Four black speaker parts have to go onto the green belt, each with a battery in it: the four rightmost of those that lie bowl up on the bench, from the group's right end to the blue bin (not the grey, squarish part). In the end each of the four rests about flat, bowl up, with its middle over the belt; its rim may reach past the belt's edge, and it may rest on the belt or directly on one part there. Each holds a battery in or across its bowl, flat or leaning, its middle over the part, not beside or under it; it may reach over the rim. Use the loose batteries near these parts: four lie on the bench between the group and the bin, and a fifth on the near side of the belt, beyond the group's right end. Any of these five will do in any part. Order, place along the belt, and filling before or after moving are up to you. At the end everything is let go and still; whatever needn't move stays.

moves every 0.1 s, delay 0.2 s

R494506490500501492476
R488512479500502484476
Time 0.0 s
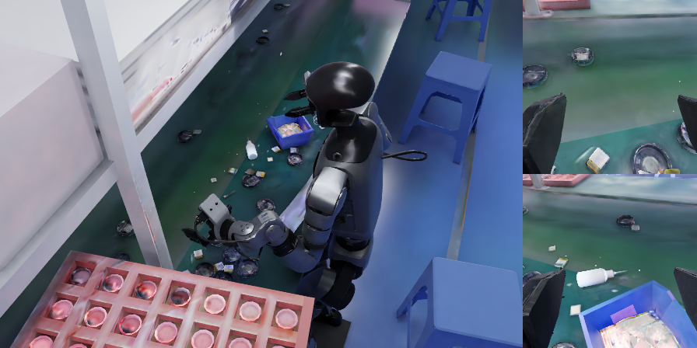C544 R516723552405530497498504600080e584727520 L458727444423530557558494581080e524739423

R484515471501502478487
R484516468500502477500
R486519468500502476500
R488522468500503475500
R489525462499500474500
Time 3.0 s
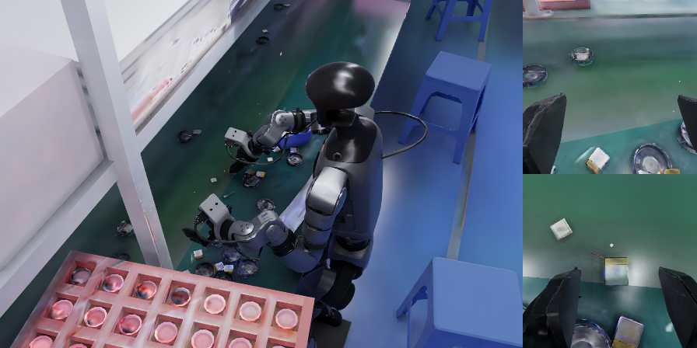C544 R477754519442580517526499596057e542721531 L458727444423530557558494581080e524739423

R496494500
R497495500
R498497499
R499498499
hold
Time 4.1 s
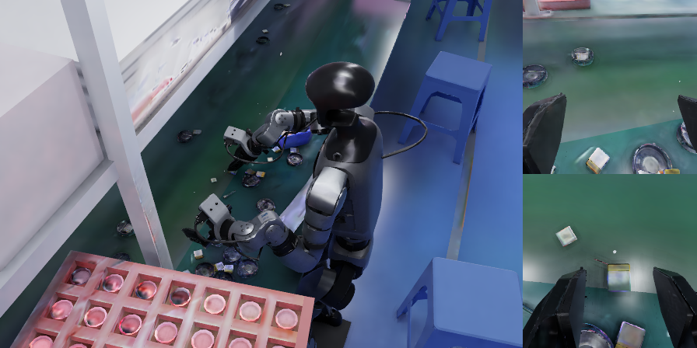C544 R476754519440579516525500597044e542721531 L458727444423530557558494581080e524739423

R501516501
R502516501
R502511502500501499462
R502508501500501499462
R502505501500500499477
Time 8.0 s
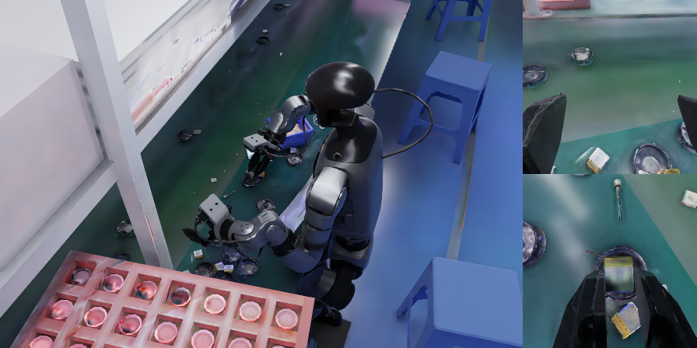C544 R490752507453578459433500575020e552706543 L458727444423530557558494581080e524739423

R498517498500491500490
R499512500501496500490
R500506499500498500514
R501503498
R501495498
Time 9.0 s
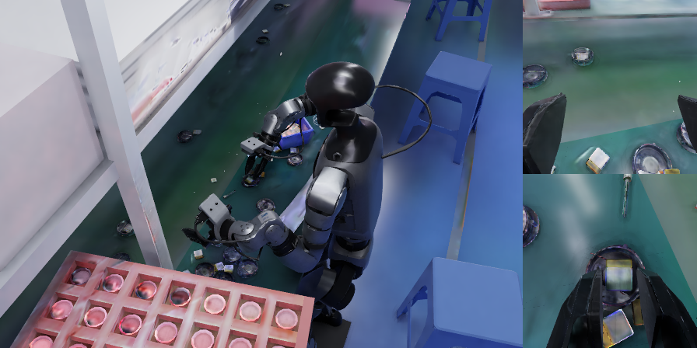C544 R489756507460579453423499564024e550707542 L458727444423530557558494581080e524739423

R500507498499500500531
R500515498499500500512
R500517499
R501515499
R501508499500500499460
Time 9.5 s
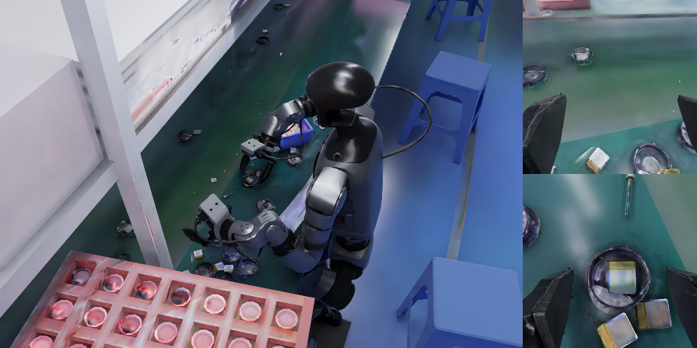C544 R489758507460578452424500564068e550707542 L458727444423530557558494581080e524739423

R501505498500500499460
R501502498500500499460
R501502498500500500460
R495485495500502500460
R489469492500504500460
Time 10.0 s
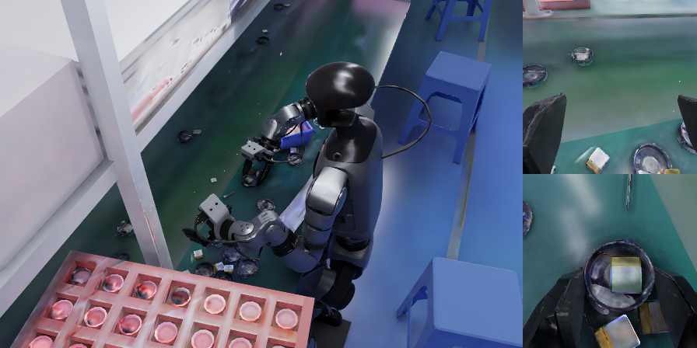C544 R489760507460578452424500564049e549709541 L458727444423530557558494581080e524739423

R478471485499507499490
R471485482499510499490
R468497482499512498490e469516479
R466500486500514498490e470515476
R465500488501514499490
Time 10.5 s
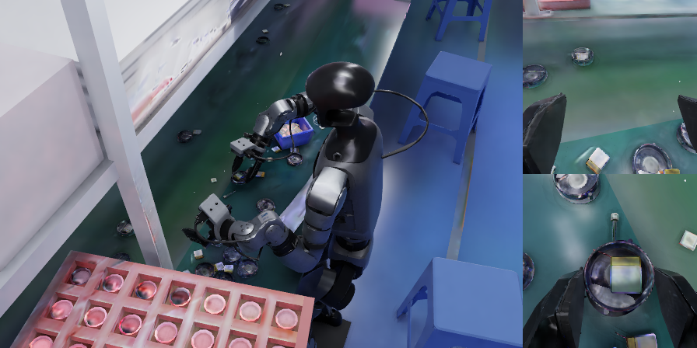C544 R480752501456578456429499570049e542708539 L458727444423530557558494581080e524739423

R466499492502513500490
R476500495501510500490
R481503496501508500490
R484504495501506500490
R484504494501505501490
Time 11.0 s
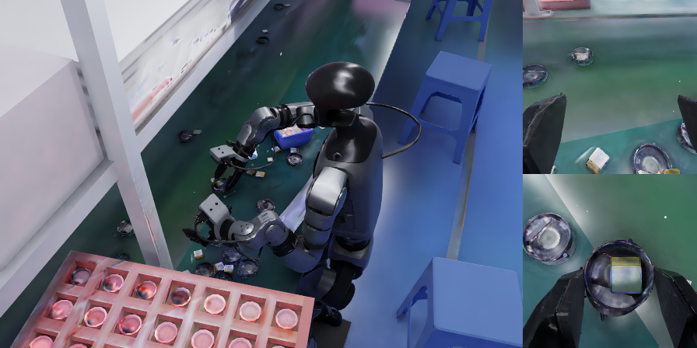C544 R468753495450579463442501581049e530713529 L458727444423530557558494581080e524739423

R486503496501504501490
R488501495501503501490
R490500495
R491500495500502502490
R491500495
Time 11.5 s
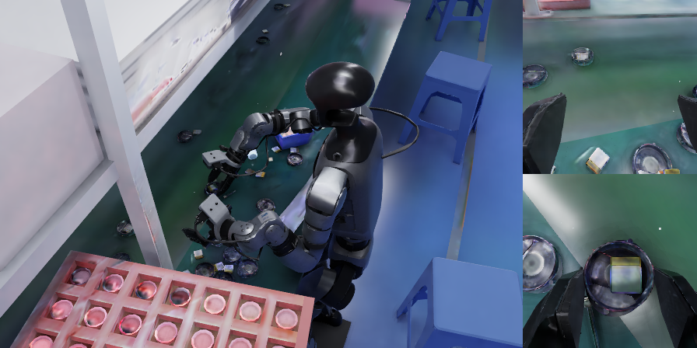C544 R462755494449580468448501585049e526714524 L458727444423530557558494581080e524739423

R491500494500502502490
R492499496
R494497496
R496496497
R497496496
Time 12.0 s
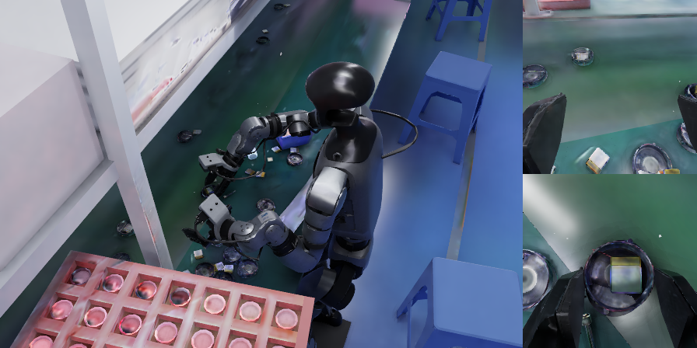C544 R460757493448579469451501587049e525714521 L458727444423530557558494581080e524739423

R498496496
R498496496
R498496497
R499497497
R500498497
hold
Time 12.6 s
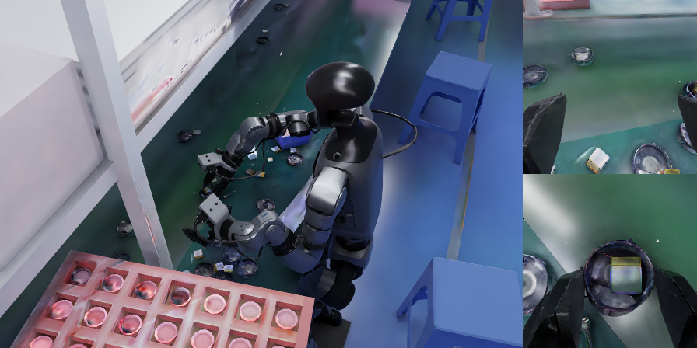C544 R459756492447579470451500587049e525714521 L458727444423530557558494581080e524739423

hold
hold
hold
R500507500
R500512500
R500514502
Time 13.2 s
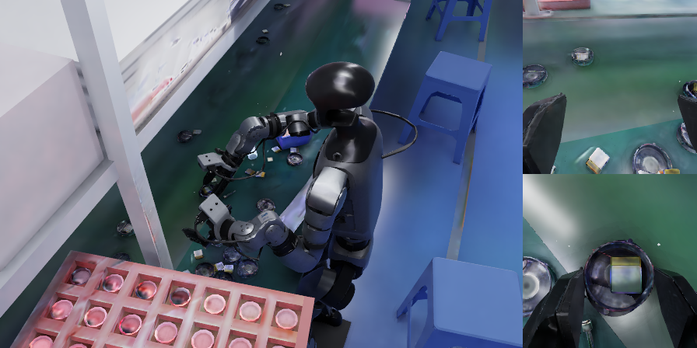C544 R459756492446578469450500587049e524714521 L458727444423530557558494581080e524739423

R501515503
R501510503500500499521
R501505502500500499521
R502494502500500499517
R501483503
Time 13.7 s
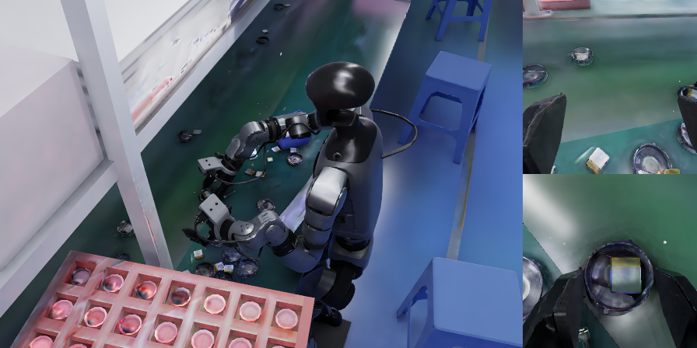C544 R459759491446578469450500587058e525715520 L458727444423530557558494581080e524739423

R512478509500507499500
R523479515500513499500
R533488520500517498471
R535493523500518498471
R523496516500512499483
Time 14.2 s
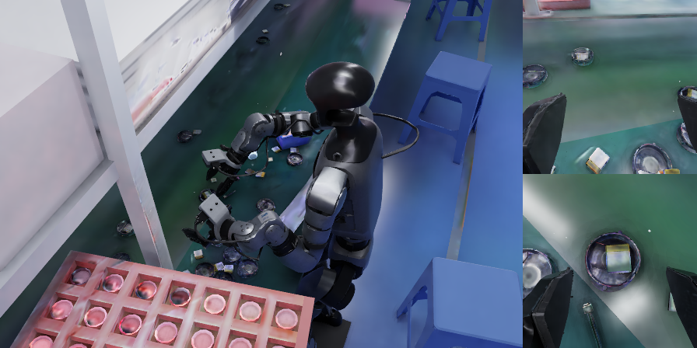C544 R464754495444579475459499591062e528717522 L458727444423530557558494581080e524739423

R524496515500512500500
R528499519500515499500
R525501514499511499500e519514499
R524498517500512499500e519510502
R529500518500514499500
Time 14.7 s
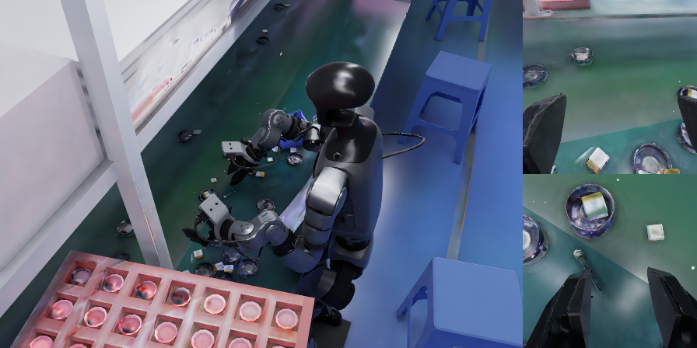C544 R476752503441580489481499598040e537726520 L458727444423530557558494581080e524739423

R525502507497510498500
R523500511499510499500
R523501512500510499500e522503510
R526503510499510498500e526501514
R516502504499506499500
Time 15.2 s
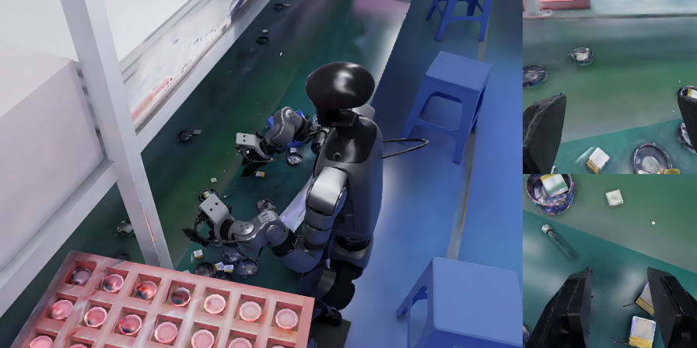C544 R485751510440580502501498600040e545730520 L458727444423530557558494581080e524739423

R514503499497504498500
R514504502498505498500
R516504504498505498500e517495513
R514503504499505498500e516493516
R512504501499503498500
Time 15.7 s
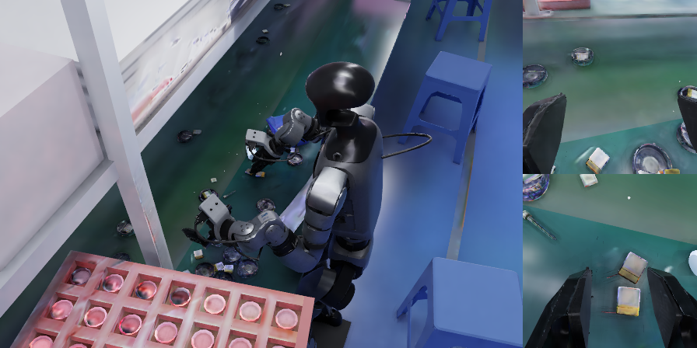C544 R492751514440580509512498599040e552731523 L458727444423530557558494581080e524739423

R511505496497503498500
R512506501498503498500
R512505503499503498500e512495509
R510505503499503498500e510492511
R507505499
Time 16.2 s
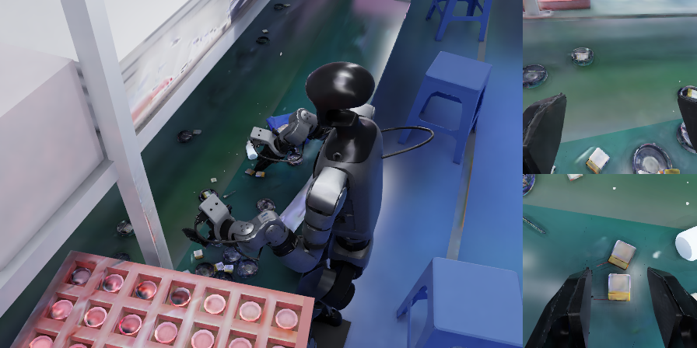C544 R495751516441580512518499598040e556729526 L458727444423530557558494581080e524739423

R505506496498500497500
R505506498
R505505499
R505505500
R504505500
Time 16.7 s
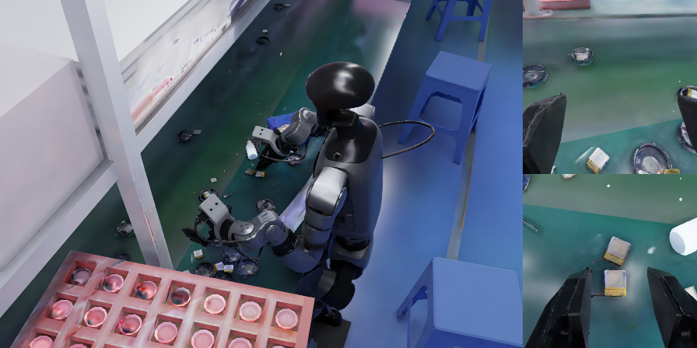C544 R496750516441580513520499598040e558727529 L458727444423530557558494581080e524739423

R503504500
R502502500
hold
hold
hold
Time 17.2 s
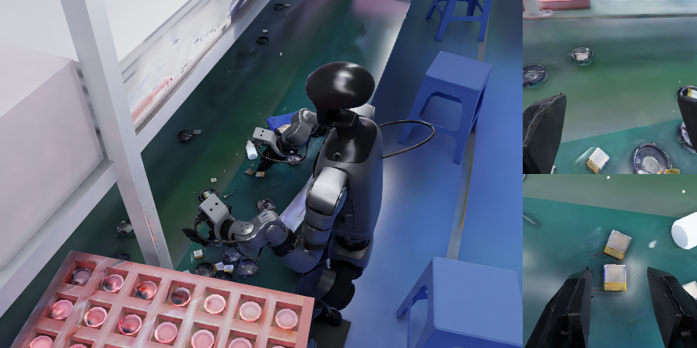C544 R498751516442581513520499598040e559727529 L458727444423530557558494581080e524739423

hold
R501508500
R501516499500501500500
R500521500
R500521499501501501500
R500516500
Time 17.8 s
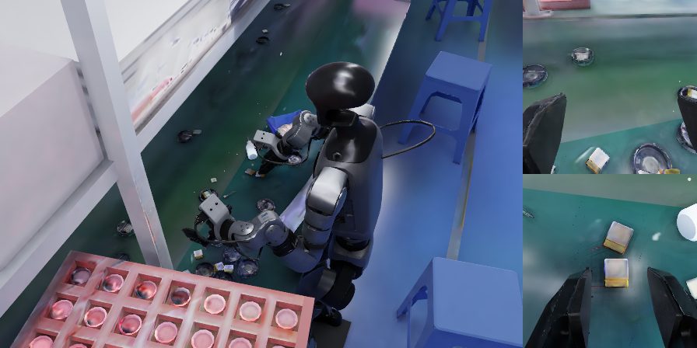C544 R498754516443582512521500598040e560728528 L458727444423530557558494581080e524739423

R499511500
R498505500501500501461
R498503499500500501461
R499502497500500500476
R500502497500499500481
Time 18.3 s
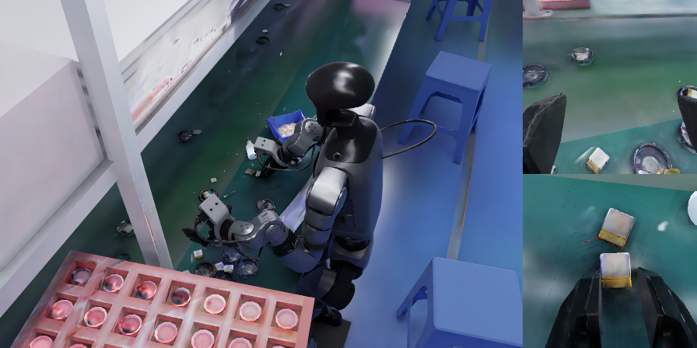C544 R499761516443581514523499597023e563730525 L458727444423530557558494581080e524739423

R507484501500502499481
R513466505499505499481
R523468511499510499490
R529481516498514500490
R528493516499514500490e529488510
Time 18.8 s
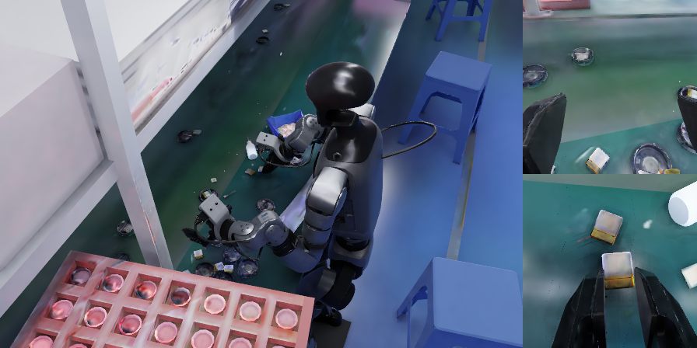C544 R501757517445582517526498596020e563730526 L458727444423530557558494581080e524739423

R527493518499515501490e531483512
R526494517499515501490
R524496514498514502490
R512494511500509502490
R510495511501507502490e514487506
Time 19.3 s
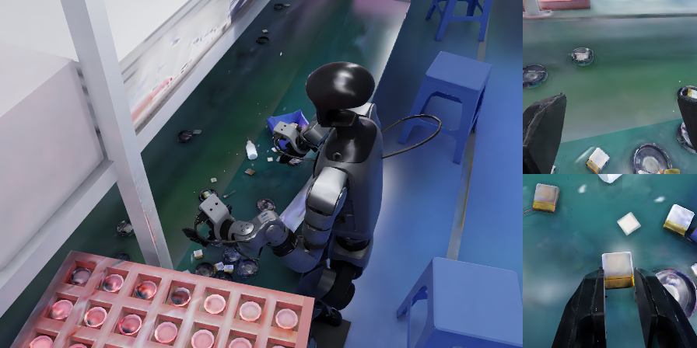C544 R516753525453584527548498588020e576724529 L458727444423530557558494581080e524739423

R511496511501507501490e514485507
R513498509500507501490
R508497506499506502490
R507497508501505502490
R506497507501505501490
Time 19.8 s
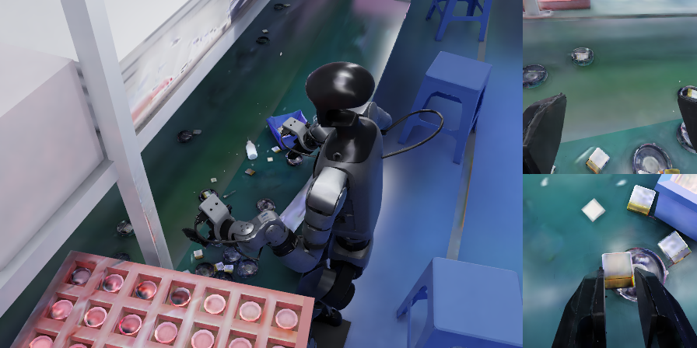C544 R522753528457584532557499582020e583720529 L458727444423530557558494581080e524739423

R506497507501504501490e507488505
R506497506501504501490e507486506
R507498505500504501490
R504498502500503501490
R501498503
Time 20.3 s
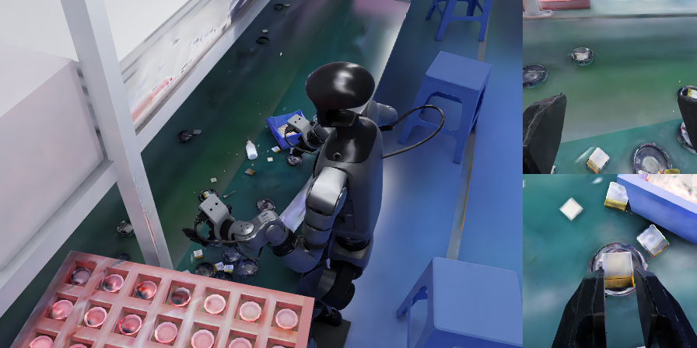C544 R526752531459584535563498578020e587716530 L458727444423530557558494581080e524739423

R499498502
R499498502
R500498502
R500499502
R500499502
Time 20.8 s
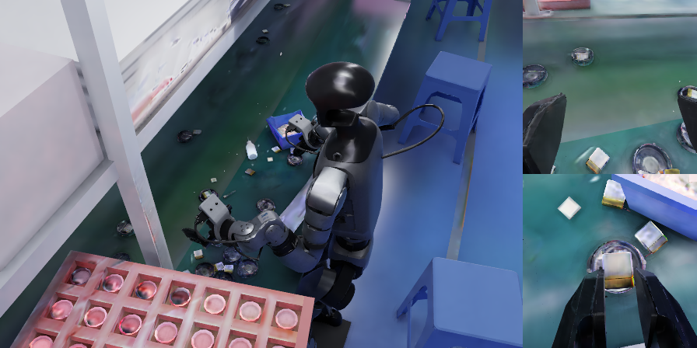C544 R527752531459584535564499577020e588715530 L458727444423530557558494581080e524739423

hold
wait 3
R498510500
R496521500
R498522500
R499516501
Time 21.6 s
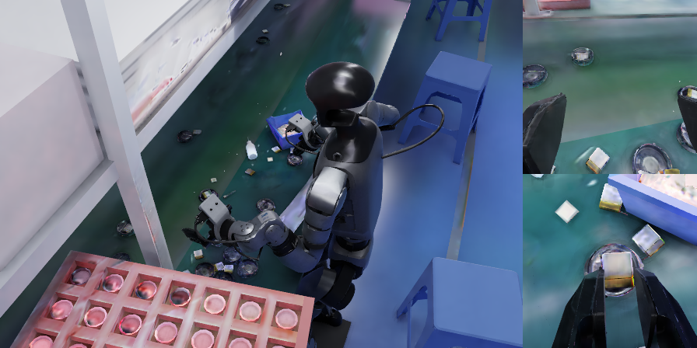C544 R527753532459584536565499576020e588716529 L458727444423530557558494581080e524739423

R500508500500499500514
R501505499499500499505
R501496498
R500489498
R498489498499499500504
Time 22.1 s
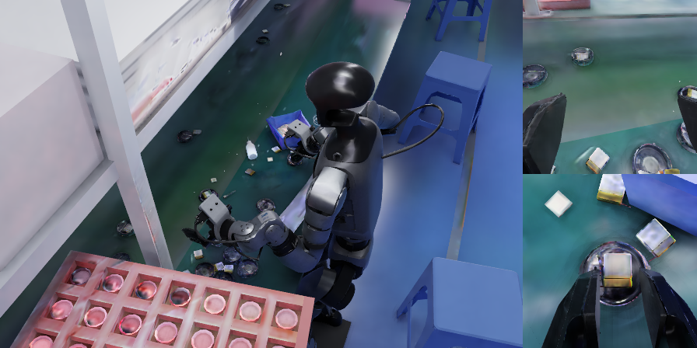C544 R526758532459583537565498576028e588718527 L458727444423530557558494581080e524739423

R497493498
R498497499499500501540
R499499499499500500540
R499508499499500500526
R500517498499500500507
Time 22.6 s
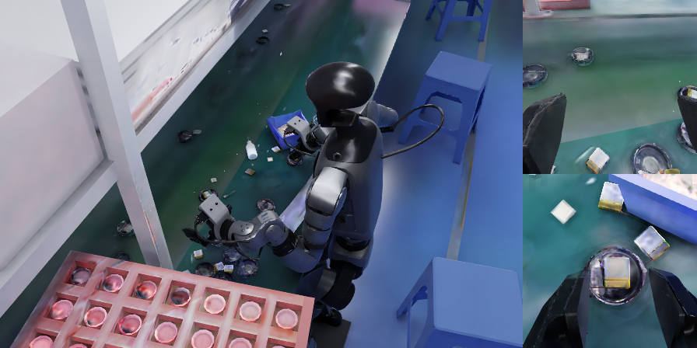C544 R526755533459583537565498576052e587717529 L458727444423530557558494581080e524739423

R500518499e502504495
R501515500e501501498
R500508499500499499460
R500505499499500499460
R500503498499500500460
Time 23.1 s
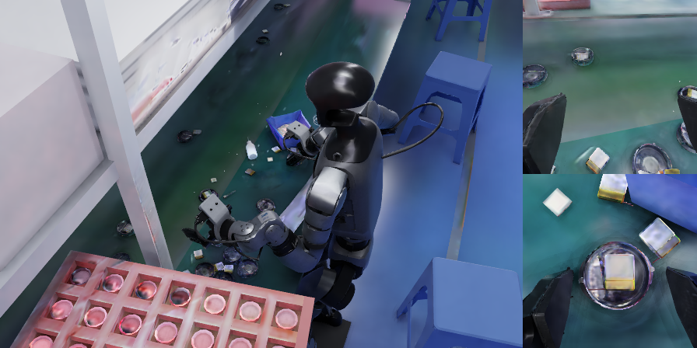C544 R526759532459583537565498576061e588718527 L458727444423530557558494581080e524739423

R500502499499500500460
R493491492499500500460
R485480485499500500460
R474483477
R472495473498499498490
